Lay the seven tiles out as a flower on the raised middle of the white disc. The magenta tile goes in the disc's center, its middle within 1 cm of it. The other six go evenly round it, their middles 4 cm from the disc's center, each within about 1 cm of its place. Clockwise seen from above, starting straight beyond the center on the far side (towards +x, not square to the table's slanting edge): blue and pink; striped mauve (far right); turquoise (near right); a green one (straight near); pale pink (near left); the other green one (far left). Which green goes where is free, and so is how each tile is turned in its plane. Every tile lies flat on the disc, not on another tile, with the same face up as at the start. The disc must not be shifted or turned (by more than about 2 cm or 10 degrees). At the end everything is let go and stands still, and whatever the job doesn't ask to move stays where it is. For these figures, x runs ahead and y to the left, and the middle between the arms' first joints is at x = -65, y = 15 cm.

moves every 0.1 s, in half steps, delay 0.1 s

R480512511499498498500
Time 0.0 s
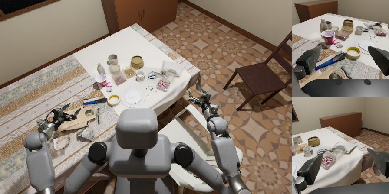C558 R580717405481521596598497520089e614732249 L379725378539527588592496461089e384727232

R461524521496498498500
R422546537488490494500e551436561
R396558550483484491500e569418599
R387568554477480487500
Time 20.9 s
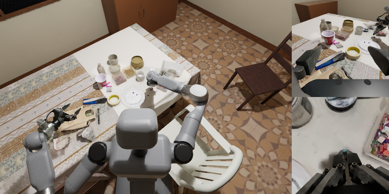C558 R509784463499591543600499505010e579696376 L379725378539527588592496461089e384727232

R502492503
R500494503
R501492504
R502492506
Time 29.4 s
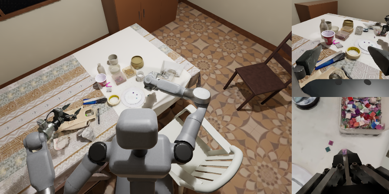C558 R512781448514590541595499469010e580702376 L379725378539527588592496461089e384727232

R378490462498474501500
R379494464498474501500
R382498464500474500500
R383502466500476500500
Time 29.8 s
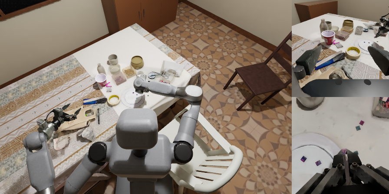C558 R491779441507590543599499485010e570701380 L379725378539527588592496461089e384727232

R383508466500476500500
R383514466500476500500
R402522471500476500500
R423526477500476500500
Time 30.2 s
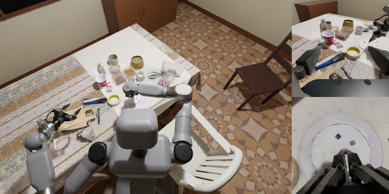C558 R468781435500590544600499503010e556701383 L379725378539527588592496461089e384727232

R455530485500480500500
R473530491499486498500
R489524496499494498500e494526502
R495518497e498526501
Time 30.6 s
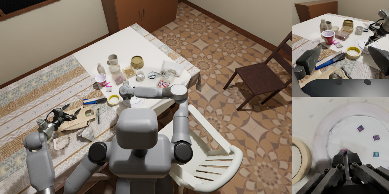C558 R458785432494590543599499515010e551704384 L379725378539527588592496461089e384727232

R498510497498500501517
R500504500500500500517
R501500502500500500513
R500502500500500500505
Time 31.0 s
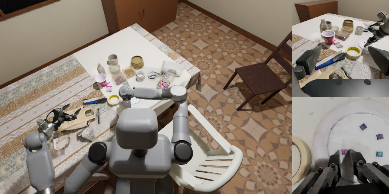C558 R458787432494590543599499516025e551707384 L379725378539527588592496461089e384727232

hold
hold
R502490499
R500480500
R527470504
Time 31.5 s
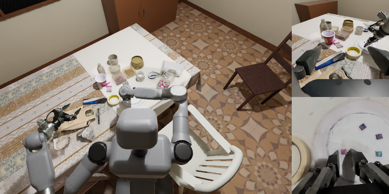C558 R458786432494590543599499516025e552706384 L379725378539527588592496461089e384727232

R553466506500502500500
R596472511500506500500
R617482512500508500500
R634496514500508500500
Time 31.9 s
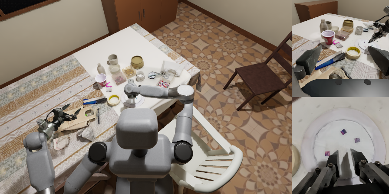C558 R475780434496590543599499512025e565703381 L379725378539527588592496461089e384727232

R632502512500506500500
R610510509500508500500
R585512507500508500500e560488470
R551516500e533488481
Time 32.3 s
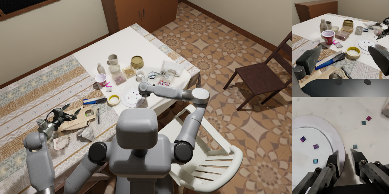C558 R497781436497590544600500507025e582703375 L379725378539527588592496461089e384727232

R536516500499504498500
R514510499
R504506499
hold
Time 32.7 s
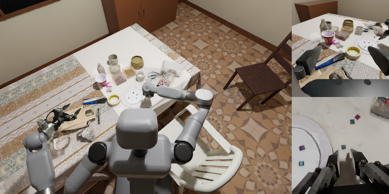C558 R501783437498590543600499506025e586702373 L379725378539527588592496461089e384727232

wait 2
R499518508
R498534520
R500534513
R501526502
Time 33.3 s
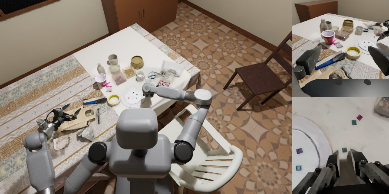C558 R501788439498590543600499506025e585704373 L379725378539527588592496461089e384727232

R500516500
R500512500
R500508500500500500486
R500508500500500500486
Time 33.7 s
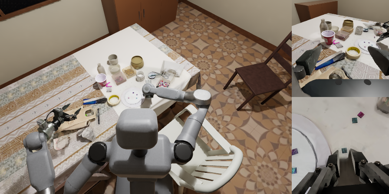C558 R501790439498590544600499506023e585705374 L379725378539527588592496461089e384727232

R500508497500500500484
R500506497499500498491
R500504497
R500504497
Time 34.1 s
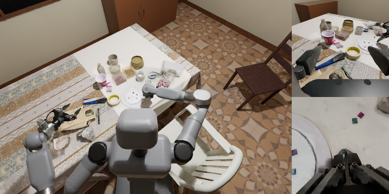C558 R501790439499590544600499506009e585705374 L379725378539527588592496461089e384727232

R500504497
R500504497
R500494497
R500486497
R500466500
R498446504
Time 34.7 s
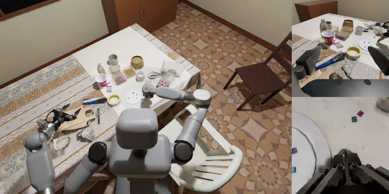C558 R501789438499591542600498506009e584704374 L379725378539527588592496461089e384727232

R496456508
R498478507
R500492503
R500492503
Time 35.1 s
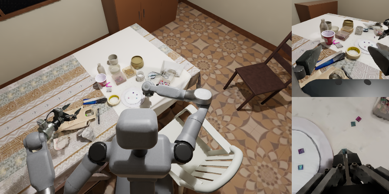C558 R501784438499590543600498506009e585702374 L379725378539527588592496461089e384727232

R500492503
R500492503
R500494503
R500496503
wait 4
R490494500501488502500
R478486502500478500500
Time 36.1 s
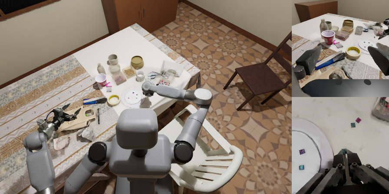C558 R500783439497590544600499509009e585701373 L379725378539527588592496461089e384727232

R457484501500464500500
R437484507501454502500
R431490504498452501500
R433492505498452501500e468454511
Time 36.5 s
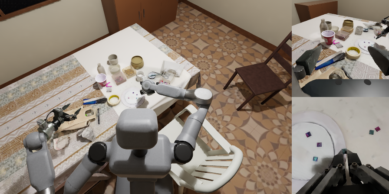C558 R488780439484590540592499540009e582696374 L379725378539527588592496461089e384727232

R431496506500452500500e441380503
R442498511502452496500
R451502516504452492500
R453506517503452495500e412426499
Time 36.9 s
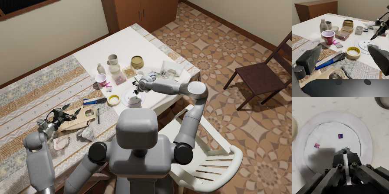C558 R472779439468590530570501571009e570682375 L379725378539527588592496461089e384727232

R450512514502452496500
R447520514502454496500
R453528509499454498500e433504515
R463530504499452498500e433504512
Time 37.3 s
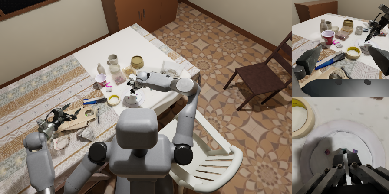C558 R461782440461590519543499590009e558676376 L379725378539527588592496461089e384727232

R490528513502464496500
R496524508500474500500
R501518504500486500500
R501512504
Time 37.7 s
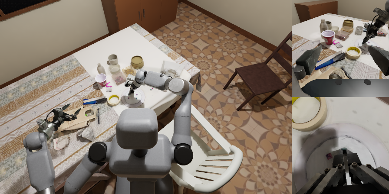C558 R458786441458590509519499598009e550678378 L379725378539527588592496461089e384727232

R500506500500500500518
R500504500500500500518
R502502499500500500514
R502504499499500498505
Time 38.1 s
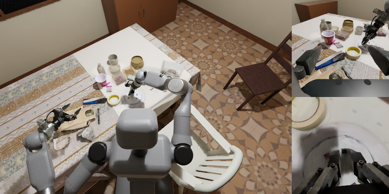C558 R457787441458590509519498598025e549678378 L379725378539527588592496461089e384727232

hold
hold
hold
hold
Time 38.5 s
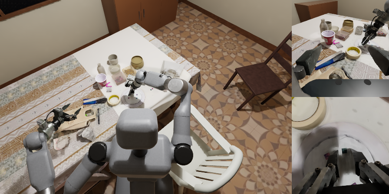C558 R457787441458590509519499598026e549678378 L379725378539527588592496461089e384727232

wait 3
R500490500
R500480500
R520470509502492499500
R541466516502484496500
R577472536504474489500
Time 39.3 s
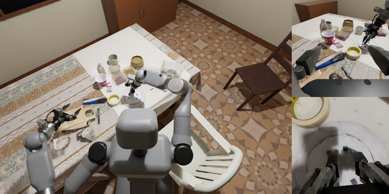C558 R461783441459591506512499599026e549676378 L379725378539527588592496461089e384727232

R595480542506464485500
R606488546508462484500
R605492544508462484500e519522508
R605496544506462485500e522534511
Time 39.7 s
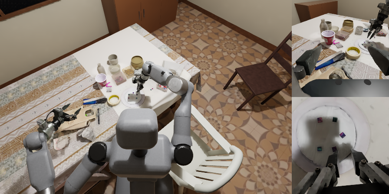C558 R482781448471596499482495598026e550676377 L379725378539527588592496461089e384727232

R592498542504462489500
R598502542504462486500
R602506541506462485500
R584510535506464485500
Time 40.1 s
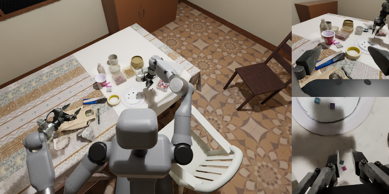C558 R502781455481598494453496588026e551682379 L379725378539527588592496461089e384727232

R565512527505462483500e493532511
R538512518503468488500e492528509
R512512508502478496500
R504506505500490497500
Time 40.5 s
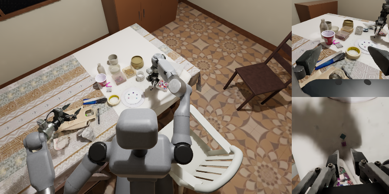C558 R512783459492599494434499575026e549686381 L379725378539527588592496461089e384727232

hold
hold
hold
hold
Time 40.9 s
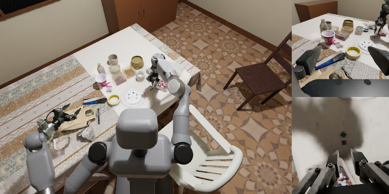C558 R512784459493600494433500574026e549687381 L379725378539527588592496461089e384727232

R489516493
R480532485501498502500
R488534484
R500524490
R506514501
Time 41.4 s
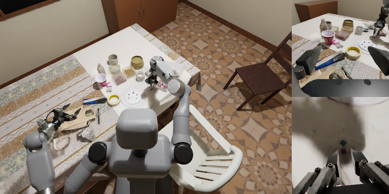C558 R509789457492599494432499574026e549687381 L379725378539527588592496461089e384727232

R504512499
R503510500500500497486
R504508502500500497486e508514504
R504508499499500498484e510514503
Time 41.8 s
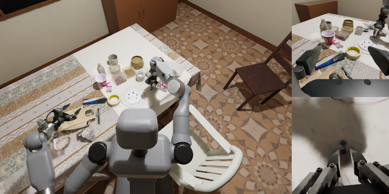C558 R509790458493600494432499574019e549688381 L379725378539527588592496461089e384727232

R499506496500502503491
R500504497
R502504496
R502504496
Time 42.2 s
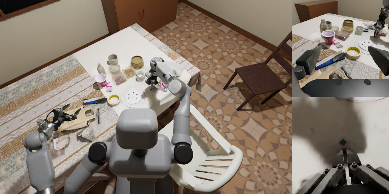C558 R510790458492600495433498574009e550689382 L379725378539527588592496461089e384727232

R500504497
R500494497
R500486497
R500466500
R499446506
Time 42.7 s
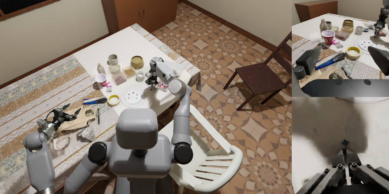C558 R510789456493600493432500574009e550688381 L379725378539527588592496461089e384727232

R496458508
R496480508
R499492506
R498494504
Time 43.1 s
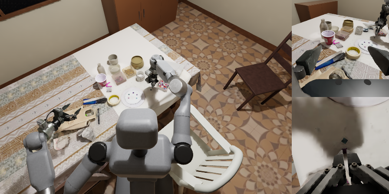C558 R510784457493600494432500574009e551686381 L379725378539527588592496461089e384727232

R498494504
R498494504
R500496503
hold
hold
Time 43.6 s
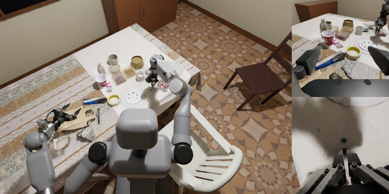C558 R510783457492600494433499574009e550685380 L379725378539527588592496461089e384727232

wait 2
R481492492498504501500
R463482483498508501500
R430482464497514502500
R405484448497518502500
R393492440497518502500
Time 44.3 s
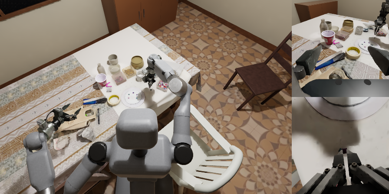C558 R498780452490599494443499582009e549682380 L379725378539527588592496461089e384727232

R390496439497516505500
R393506440497516505500e483500501
R396514440497518502500e481510505
R408522446495518504500
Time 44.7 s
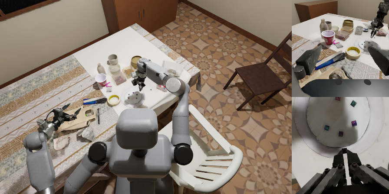C558 R477780442486599495456498590009e545680379 L379725378539527588592496461089e384727232

R427528453495518504500
R459532471497514502500
R475532479497510502500e506530511
R488526489e510530510
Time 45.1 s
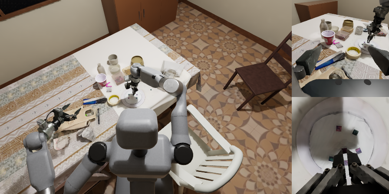C558 R467785436483598496467498594009e542683380 L379725378539527588592496461089e384727232

R493518491
R498508494500498500518
R500502497500500500518
R500502497500500500514
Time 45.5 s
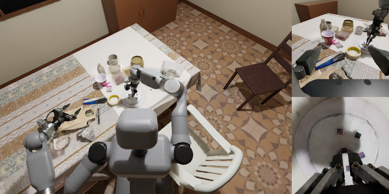C558 R466787435482598495467499594022e544686381 L379725378539527588592496461089e384727232

R500502497500500500505
R499502496
hold
hold
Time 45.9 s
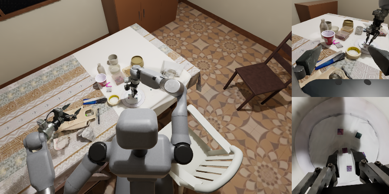C558 R466787435482598495467499595026e544685381 L379725378539527588592496461089e384727232

hold
R500490500
R500480500
R520472509500502503500
R541470519499506506500
R574476535497514510500
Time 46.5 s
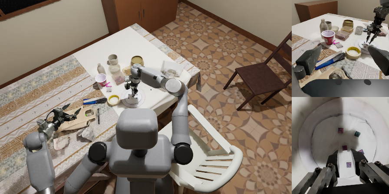C558 R470783437480598495469498595026e549684380 L379725378539527588592496461089e384727232

R592482542497516512500
R607492548497518515500e593520492
R605500544497518515500e587528490
R603506543496518514500
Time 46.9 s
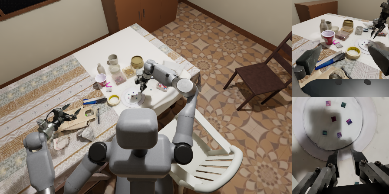C558 R489780446470595496480498598026e564686378 L379725378539527588592496461089e384727232

R603508546496516514500
R586510541497518515500
R570514533498520514500
R541514519499514511500
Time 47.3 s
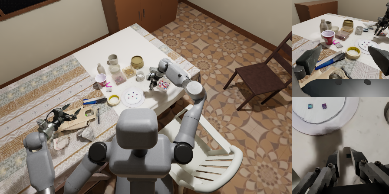C558 R506782453460592498492499600026e575691376 L379725378539527588592496461089e384727232

R524514511499510508500
R509508505499506506500
R506504501
hold
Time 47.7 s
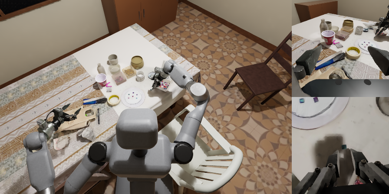C558 R509783455457590500497499600026e579693375 L379725378539527588592496461089e384727232

hold
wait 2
R488516502
R477532503500498500500
R482534499
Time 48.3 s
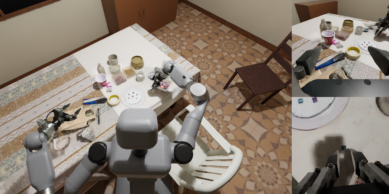C558 R507786455456590500497499600026e578694375 L379725378539527588592496461089e384727232

R494524499
R501514502
R502510503
R502508503499500498486
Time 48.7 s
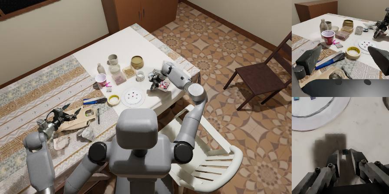C558 R506789455456590499496499600026e577697377 L379725378539527588592496461089e384727232

R503508500499500498486
R502508499499500498484
R503506498500500500491
R504506499
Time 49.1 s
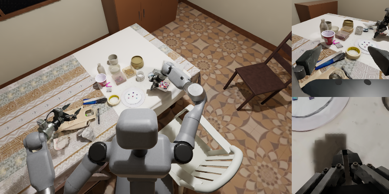C558 R506790455456590499497499600010e577697377 L379725378539527588592496461089e384727232

R504506499
R503504498
R502504499
R502496499
R502486499
R502466499
R500446503
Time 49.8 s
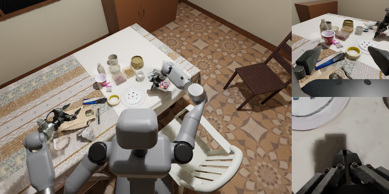C558 R506788454457590499496500600010e577696376 L379725378539527588592496461089e384727232

R499460506
R497480505
R496492501
R496492501
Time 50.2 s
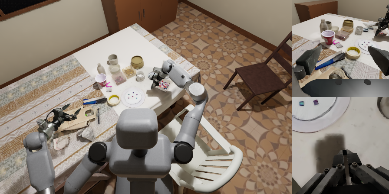C558 R507784455457590499496499600010e577694376 L379725378539527588592496461089e384727232

R497494500
R498496501
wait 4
R483490488
R466482476
